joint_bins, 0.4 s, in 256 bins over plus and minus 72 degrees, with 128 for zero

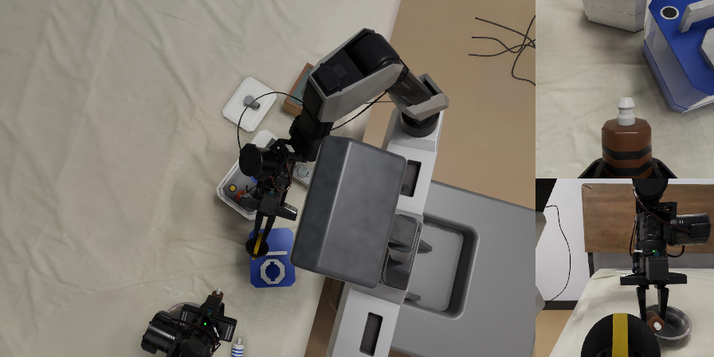R joints 45 110 -48 -38 35 -34, 257 60 236, 0 94 -34, 100 0 0, 8. L joints -8 105 -59 22 -18 82, 315 227 128, 2 -36 -93, -100 0 -3, 26. Camera 235 71 1062, 5 -17 -98, -96 -28 0

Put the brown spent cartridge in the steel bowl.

128 128 128 128 128 128 0 138 145 104 139 155 138 39
